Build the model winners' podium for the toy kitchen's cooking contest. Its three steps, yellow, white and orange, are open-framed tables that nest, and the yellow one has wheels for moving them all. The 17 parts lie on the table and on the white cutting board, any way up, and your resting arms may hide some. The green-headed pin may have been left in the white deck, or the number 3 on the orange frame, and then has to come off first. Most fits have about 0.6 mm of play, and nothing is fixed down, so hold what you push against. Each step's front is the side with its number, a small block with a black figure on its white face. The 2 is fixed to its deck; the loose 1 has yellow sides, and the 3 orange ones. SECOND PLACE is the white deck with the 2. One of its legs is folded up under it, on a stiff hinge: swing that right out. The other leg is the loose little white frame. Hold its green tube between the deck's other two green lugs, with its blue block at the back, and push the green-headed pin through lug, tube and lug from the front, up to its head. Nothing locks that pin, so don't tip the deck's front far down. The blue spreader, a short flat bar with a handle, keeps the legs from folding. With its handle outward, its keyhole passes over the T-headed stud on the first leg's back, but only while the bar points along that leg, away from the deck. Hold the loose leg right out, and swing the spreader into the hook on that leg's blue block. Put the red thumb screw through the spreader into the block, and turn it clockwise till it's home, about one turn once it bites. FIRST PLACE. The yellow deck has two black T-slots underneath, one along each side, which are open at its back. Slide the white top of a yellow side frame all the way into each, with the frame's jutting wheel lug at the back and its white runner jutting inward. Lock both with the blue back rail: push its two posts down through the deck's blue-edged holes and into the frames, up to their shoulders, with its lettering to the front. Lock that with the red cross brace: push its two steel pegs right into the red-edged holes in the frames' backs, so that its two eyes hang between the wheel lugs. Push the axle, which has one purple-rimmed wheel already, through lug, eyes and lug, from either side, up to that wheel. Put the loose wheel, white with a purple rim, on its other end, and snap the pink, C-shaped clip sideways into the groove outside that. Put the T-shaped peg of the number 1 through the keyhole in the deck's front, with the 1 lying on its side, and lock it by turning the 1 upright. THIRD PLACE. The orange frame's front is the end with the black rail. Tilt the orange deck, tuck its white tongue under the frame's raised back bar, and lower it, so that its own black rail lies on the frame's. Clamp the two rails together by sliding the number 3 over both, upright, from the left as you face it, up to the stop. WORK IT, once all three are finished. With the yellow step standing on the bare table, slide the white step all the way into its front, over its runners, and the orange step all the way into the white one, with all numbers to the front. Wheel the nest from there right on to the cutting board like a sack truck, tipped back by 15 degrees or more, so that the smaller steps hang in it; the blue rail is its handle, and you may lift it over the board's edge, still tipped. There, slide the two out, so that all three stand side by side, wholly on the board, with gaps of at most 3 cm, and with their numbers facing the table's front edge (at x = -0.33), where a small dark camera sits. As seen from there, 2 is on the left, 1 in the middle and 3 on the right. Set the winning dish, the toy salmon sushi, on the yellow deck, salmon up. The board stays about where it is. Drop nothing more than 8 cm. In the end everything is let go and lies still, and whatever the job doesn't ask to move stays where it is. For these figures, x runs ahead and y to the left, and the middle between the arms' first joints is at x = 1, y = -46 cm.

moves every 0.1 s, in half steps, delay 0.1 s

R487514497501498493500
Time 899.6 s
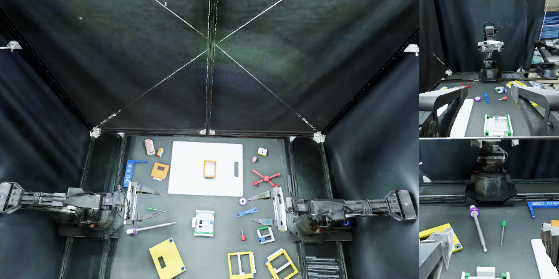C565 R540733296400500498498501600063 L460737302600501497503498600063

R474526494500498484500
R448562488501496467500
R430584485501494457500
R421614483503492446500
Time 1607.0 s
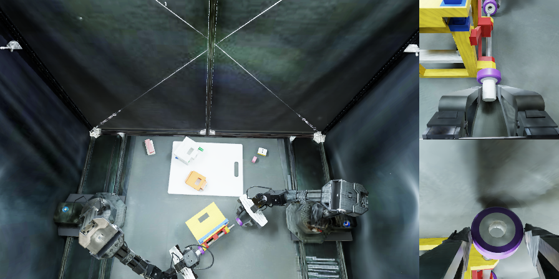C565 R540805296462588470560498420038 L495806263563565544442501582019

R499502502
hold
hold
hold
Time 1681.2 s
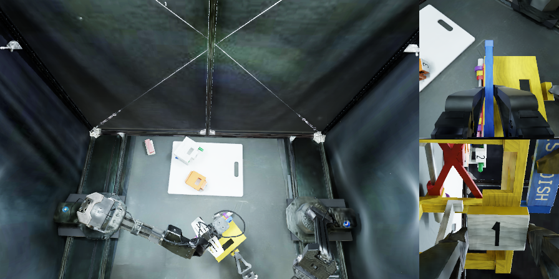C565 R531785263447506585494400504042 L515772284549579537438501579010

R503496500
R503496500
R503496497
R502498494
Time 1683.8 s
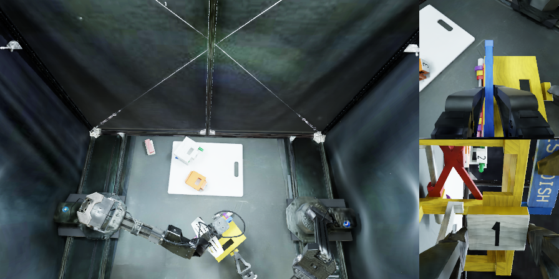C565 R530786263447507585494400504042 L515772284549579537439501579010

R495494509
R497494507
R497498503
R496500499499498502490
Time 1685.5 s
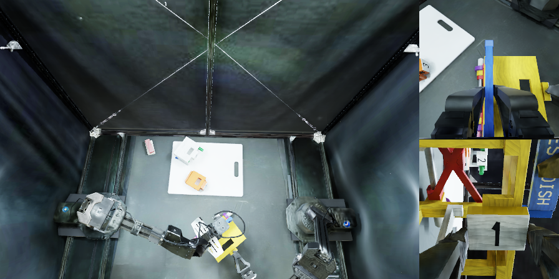C565 R529785264446507584494400504042 L515772284549579538439500579010

R496500502
R495500503
R495498503
R496500502
R496498502
R496500502
R495500503
R496498502
R495498503
R496500502
R495500503
R495500503
R495500503
R496500502
R493496502494500508490
R492492501487500516490
R499496502477500528490
R504498501472498534490
R504498501467498540490
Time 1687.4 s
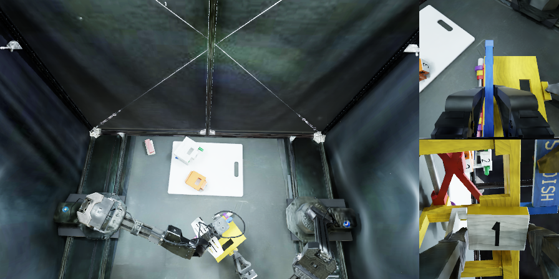C565 R529785264446507584503401510042 L515772284549579537439500579010

R504498501466498542490
R504498501465498544490
R503496497465498544490
R505496497463498542490
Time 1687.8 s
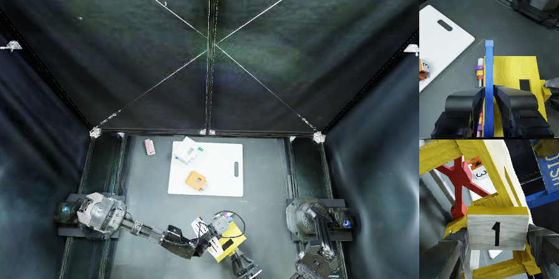C565 R529785264443511582532411534042 L515772284549579537439501579010

R505496497463498542490
R505498497465498544490
R505498497465498544490
R504498495465496544490
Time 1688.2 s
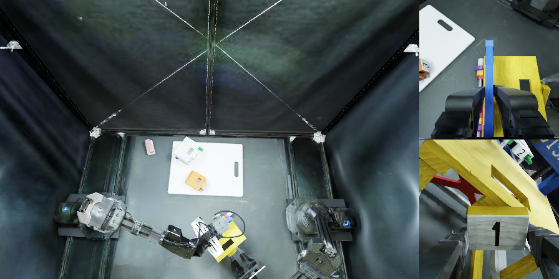C565 R528785263441513579554433551042 L515772284549579537439501579010

R504496495465496544490
R505496497465498544490
R504496495465496544490
R505496497466496542490
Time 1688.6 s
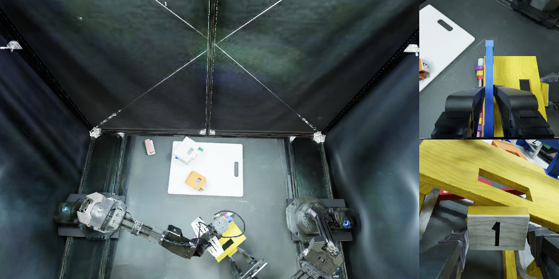C565 R528785263437513577569464563042 L515772284549579537439501579010

R507496495467496540490
R507496495475498531490
R504494495481496523490
R507496495491496511490
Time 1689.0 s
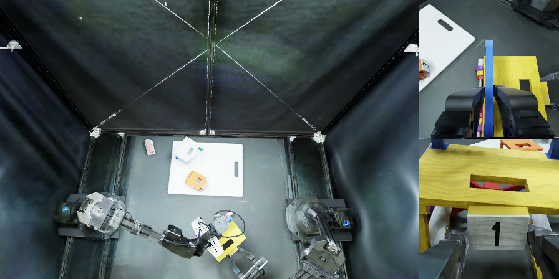C565 R528784263434512575574494566042 L515772284549579537438501579010

R505496497496496505490
R503496497499498502490
R501500496500500500490
hold
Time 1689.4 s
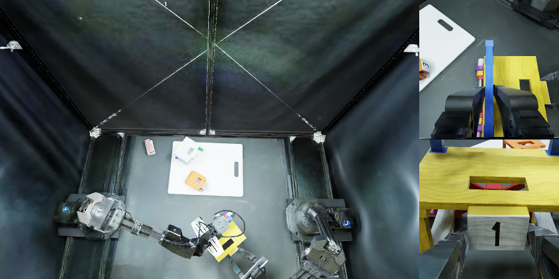C565 R528784263434512574575498567042 L515772284549579537438501579010

R502498494
R501498496
R501498496
R501498496
hold
R501498496
R501498496
hold
R501498496
R501498496
R501500496
hold
R501500496500500500514
R500500497499500502514
R500500497502500501512
R504502501
R510504498501500498500
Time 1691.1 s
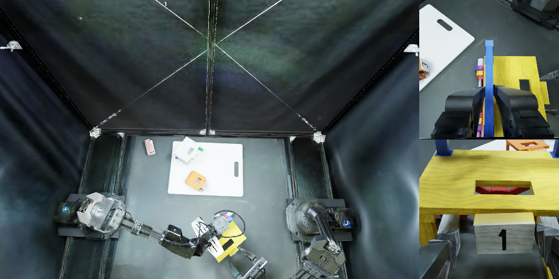C565 R527783262433512574574500567054 L515772284549579537438501579010

R513506493
R521506484
R529504477503500497500
R543494478502498491500
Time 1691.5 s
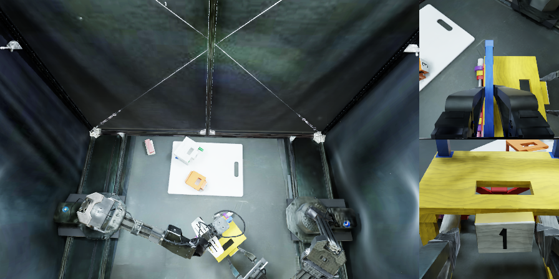C565 R528783262433511574574500567054 L515772284549579537438501579010

R552484483502498488500
R553464504496496479500
R554448526491494470500
R553438558487490459500
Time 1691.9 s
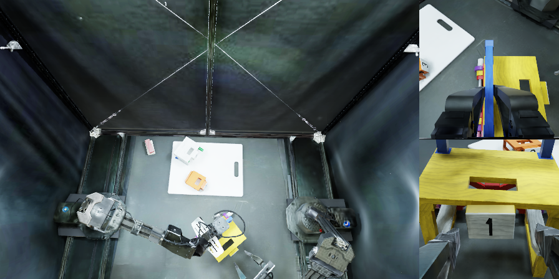C565 R534780258433515572573497568054 L515772284549579537438501579010

R556434584484486453500
R556452599481480451500
R552470607478480451500
R532496619478484454500
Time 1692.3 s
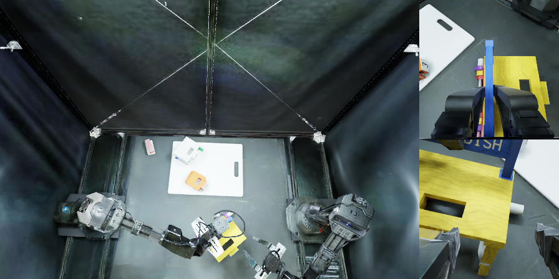C565 R543766272433543561561486578054 L515772284549579537438501579010

R512514625478488457500
R484524628476496463494
R462524626473502470494
R449536621466512472500
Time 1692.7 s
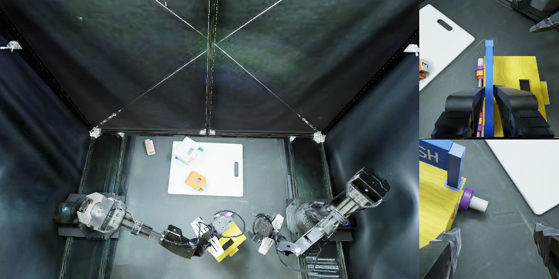C565 R542765293442565549552483584051 L515772284549579537438501579010

R442548616459520472500
R430548608451526478500
R419546607447530486500
R414536603454526499500
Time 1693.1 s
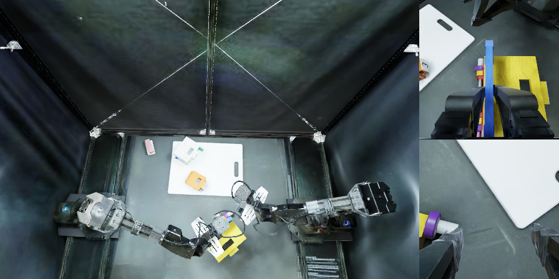C565 R533771315458583538559493580049 L515772284549579537438501579010

R414528600464520507500
R414522587480510512500
R416518576491500514500
R417518567501494514500
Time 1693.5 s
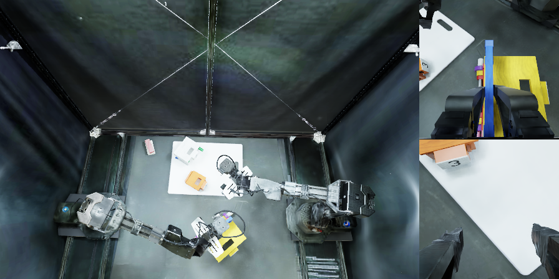C565 R520775334460587528567507574049 L515772284549579537439501579010

R417518564507490513500
R420520567510490513500
R423520569511490512500
R428522573514490511500
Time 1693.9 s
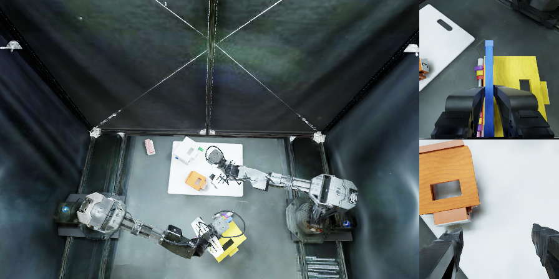C565 R508777345453583530562507578049 L515772284549579537439501579010

R431526575514490511500
R439524572514490511500
R446522570512492510500
R458516551508494509500
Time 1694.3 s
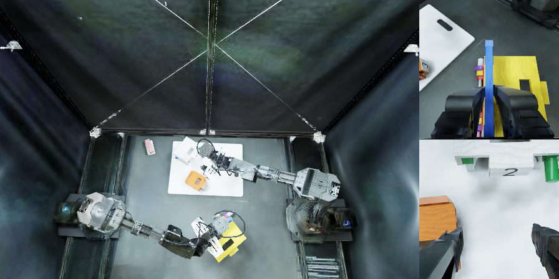C565 R497781359447577535555501583049 L515772284549579537439501579010

R468512536507498508500
R479506519502500507500
R485500506499500507500
R493500499
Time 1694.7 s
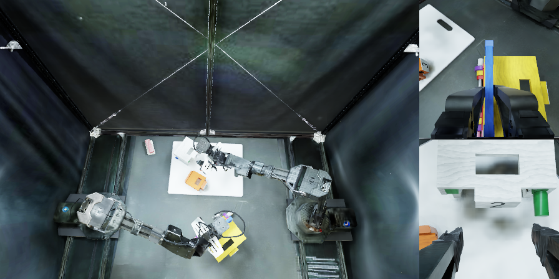C565 R493783365444574537553498584049 L515772284549579537439501579010

R493500497497500503500
R495504496
R495502496
R494502495
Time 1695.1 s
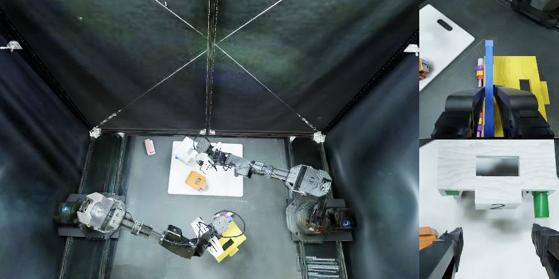C565 R493783365444574537553498585049 L515772284549579537439501579010

R495502496
R494502498
R494502498
R495502496
R494502498
R494502498
R494502495
R493502497
R494502498
R494502498
R494500498
R494502498
R496500499
R496500499
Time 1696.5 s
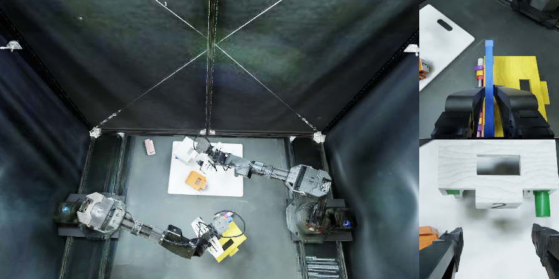C565 R493783365444574537553498585049 L515772284549579537439501579010

R492502504
R488504511499502504500
R487508516
R485512516497504503500
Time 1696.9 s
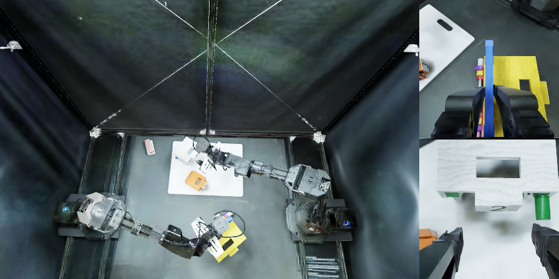C565 R492784366444574537553499585049 L515772284549579537439501579010

R486512517
R486514517
R489510514
R490508510500504503500
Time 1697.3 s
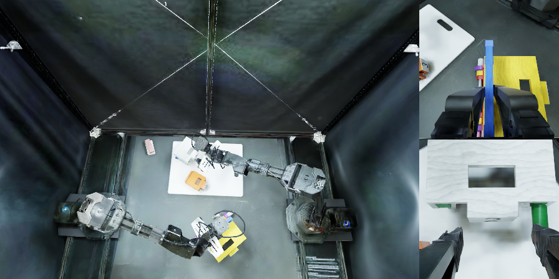C565 R491786369445575537554499584049 L515772284549579537439501579010

R491504505
R492498504
R494498495
R495498491497498503500
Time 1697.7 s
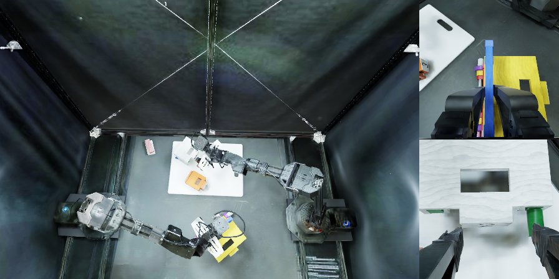C565 R490787370445574538555498583049 L515772284549579537439501579010

R494498488
R495500491
R496500492
R495498493
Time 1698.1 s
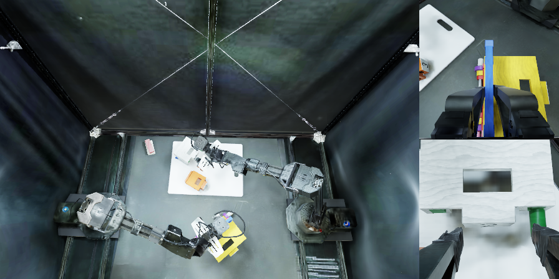C565 R490787370445574538555499583049 L515772284549579537439501579010

R495498493
R498498493
R496498492
R498498493
R496500492
R495498493
R496498492
R498498493
R498498493
R495496493
R495498493
R498498493
R496498492
R496498492
R498500493
R496500492
R497498495
R494502485
R493508477496500502500
R495508478
R495508478
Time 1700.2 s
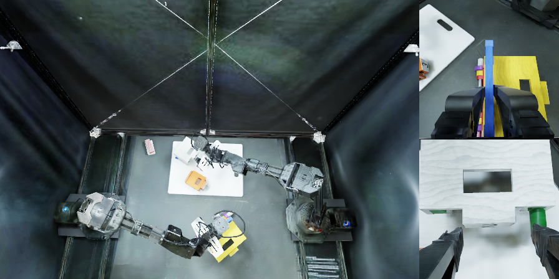C565 R490787370445574538555499583049 L515772284549579537439501579010

R496502489
R497496497499500502500
R495498496
R495496496
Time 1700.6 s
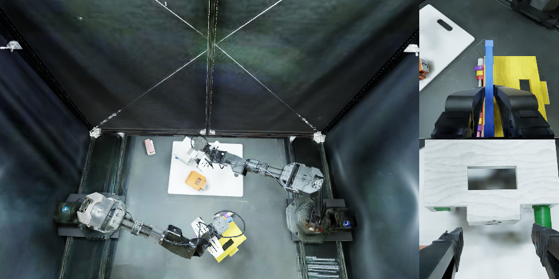C565 R490788369445575537555499583049 L515772284549579537439501579010

R494496495
R495496496
R494496495
R494496495
R494496495
R494496495
R494496495
R494496495
R495496496
hold
R497496497
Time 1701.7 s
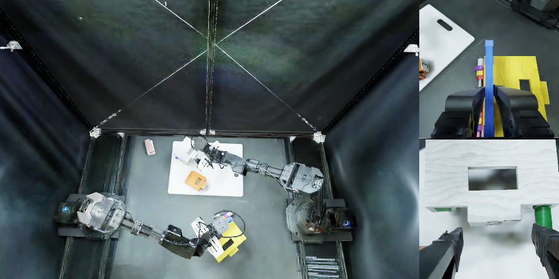C565 R490788369444575537555500583049 L515772284549579537439501579010

hold
R497496500
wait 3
R497498497
hold
hold
R496500502500500503500
R492502504
R492508507
R491514508
R489516507
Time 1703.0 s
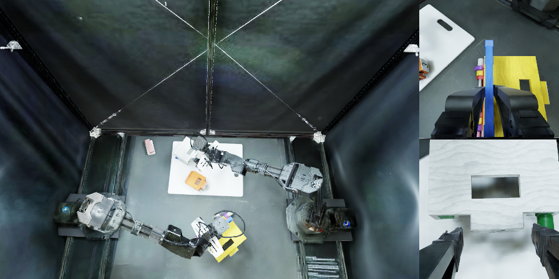C565 R488787370443573537555500583049 L515772284549579537439501579010

R491518508
R495516506
R495514503
R499510504
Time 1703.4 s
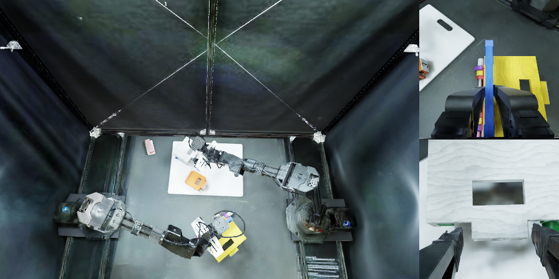C565 R486789370443573537555501584049 L515772284549579537439501579010

R499506502
R503506500
R504504501
R504508498
R506504499
R506506499
R507508501
R506506499
R506508499
R507508501
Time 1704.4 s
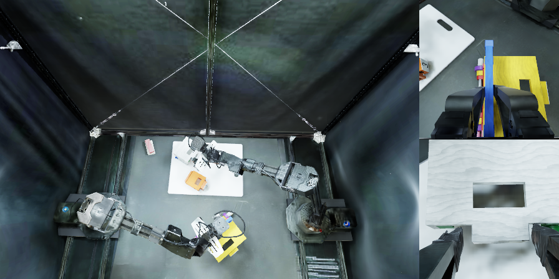C565 R486790371443573537555500584049 L515772284549579537439501579010

R506506499
R506506499
R507508498
R506506499
R507508501
R506506499
R506506499
R506506499
R505506497
R508508499
R506506499
R506508499
R507508498
R505506497
R506506499
R506506499
R506506499
R506506499
R506506499
R506506499
R507506501500500497460
R507508501498500496460
R507506501497500497460
R506506499498500499460
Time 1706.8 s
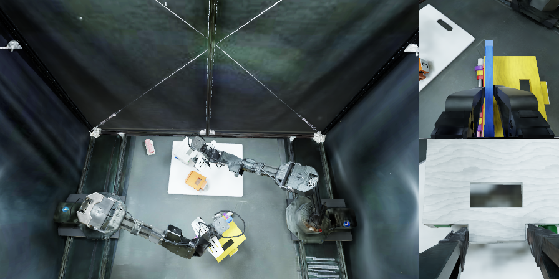C565 R486790371443573537554500584042 L515772284549579537439501579010

R506508499500500497460
R507506501
R506506499
R506506499
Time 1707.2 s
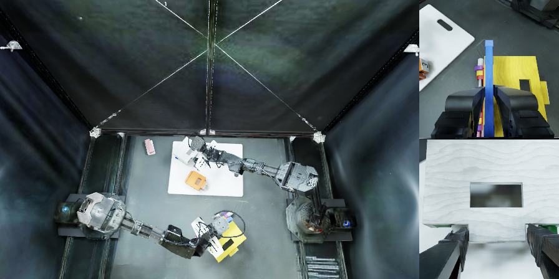C565 R486790371443573537554500584042 L515772284549579537439501579010

R507508498
R507508498
R507506498
R507506501
R507506501
R506506499
R506506499
R505508497
R506508499
R507508498
R506506499
R507508498
R507508501
R507508498
R506506499
R506506499
R506506499
R506508499
R506508499
R506506499
R506506499
R507508498
R506508499
R506506499
R506508499
R504506498
R507508498
R506508499
R504506498
R504506498
R504506498
R507506501
R512514502497502497514
R516520500497502495506
R513520500
R510514503
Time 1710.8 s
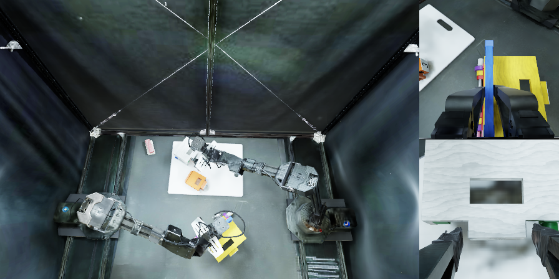C565 R487791370443574537554500584049 L515772284549579537439501579010

R504512495
R500514490500502497500
R502514491
R502512491
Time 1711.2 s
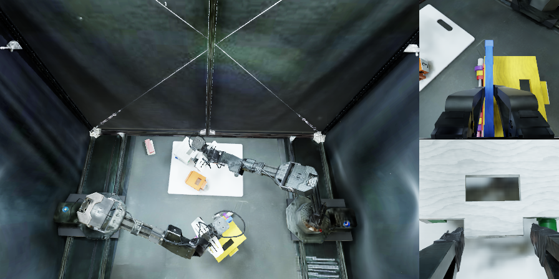C565 R487791371444574537556500583048 L515772284549579537439501579010

R498502496500500500500
R496494499
R495496496
R496498499
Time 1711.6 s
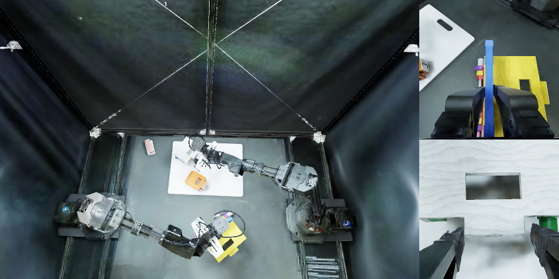C565 R487792371445575538556499583048 L515772284549579537439501579010

R494494501
R494494501
R494496501
R494494501
R494494501
R494496501
R494496501
R496496499
R496498499
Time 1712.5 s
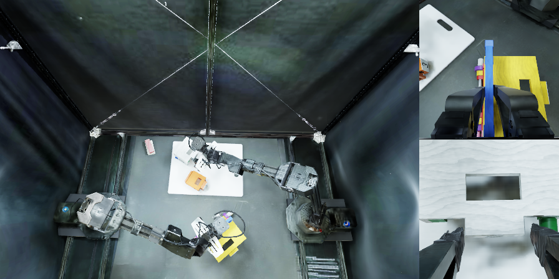C565 R487791371445575538556500583048 L515772284549579537439501579010

hold
hold
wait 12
R500498500502500501460
R502500501502500501460
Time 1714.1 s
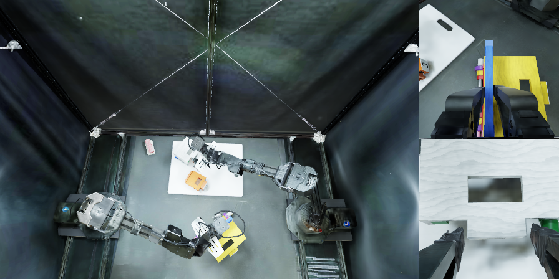C565 R487791371445575538556500583048 L515772284549579537439501579010

R500500500502500501460
R503500500500500500460
R503500500500500500460
R504502498
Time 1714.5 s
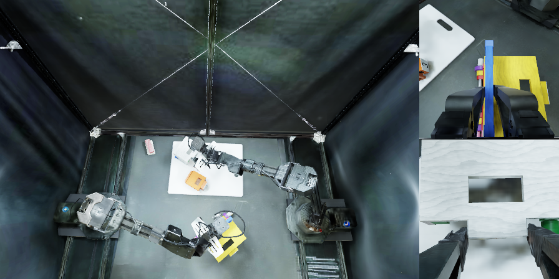C565 R486791371444574538556499583042 L515772284549579537439501579010

hold
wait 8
R499486502500500503490
R496472502
R497464503
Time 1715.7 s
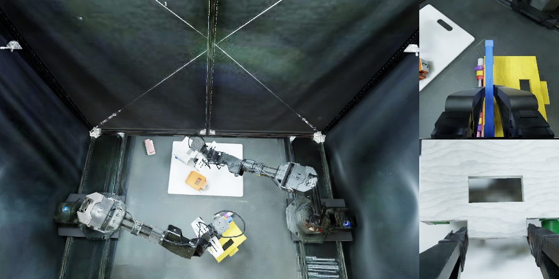C565 R487791371444574538556499583042 L515772284549579537439501579010

R496456505
R492456507503502505490
R491456508503502505490
R489464507503500505490
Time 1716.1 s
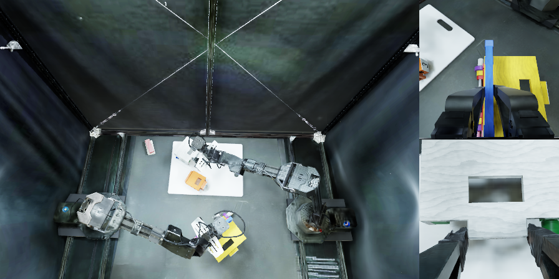C565 R488789370445575537556499583042 L515772284549579537439501579010

R488468506502500507490
R492482504502500504490
R493490505
R493490505
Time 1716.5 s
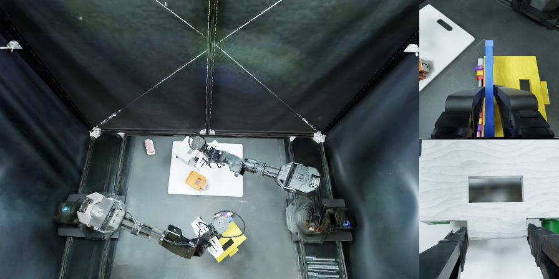C565 R488788370445575538556499583042 L515772284549579537439501579010

R495492503
R497494503
R497492503
R497494503
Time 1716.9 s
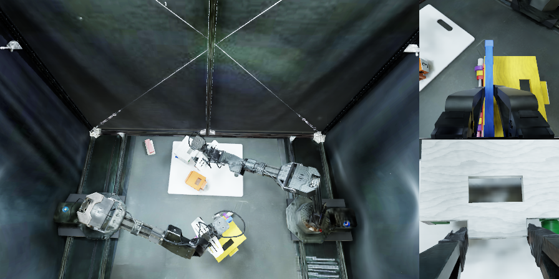C565 R487788370445574538556499583042 L515772284549579537439501579010

R497494503
R497492503
R496492502
R497494503
R497492503
R497492503
R497492503
R497492503
R502488501499502502490
R507482501
R519476495500506503490
R528470494502506504490
R540468486503506503490
R552470478502506501490
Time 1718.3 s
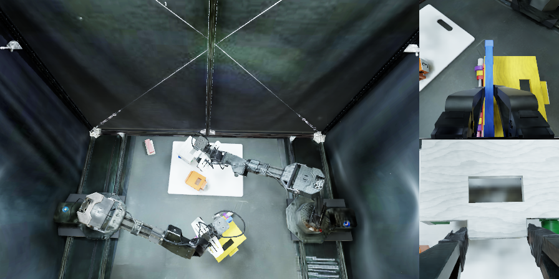C565 R491787369446575539558500582042 L515772284549579537439501579010

R567468472502510501490
R581470470502514501490
R594474463502518501490
R605478459503520500490
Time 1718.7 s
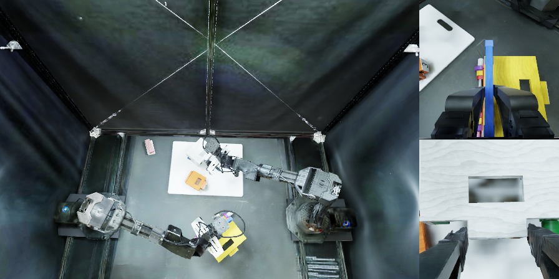C565 R504782364449575543565501576042 L515772284549579537439501579010

R613490450503522497490
R614496445504522498490
R609506432503524497490
R606510426504524495490
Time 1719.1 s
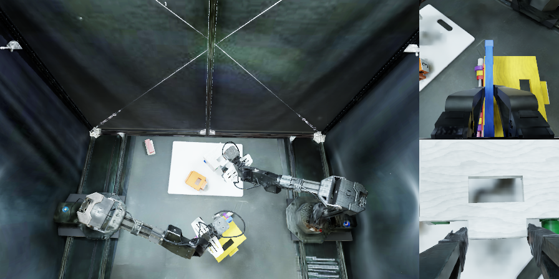C565 R524779355456574550576502565042 L515772284549579537439501579010

R598512417504526495490
R590512411502528494490
R585514402502528494490
R580516395501528493490
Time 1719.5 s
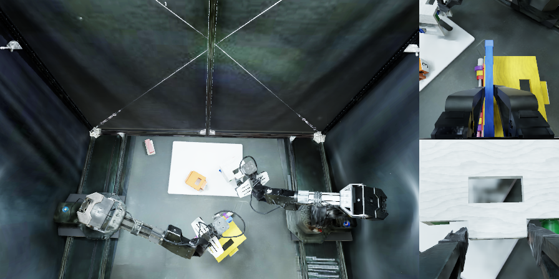C565 R540780339464574557587503550042 L515772284549579537439501579010

R574516390502526491490
R569512389502524491490
R559508386503520493490
R552504382503518493490
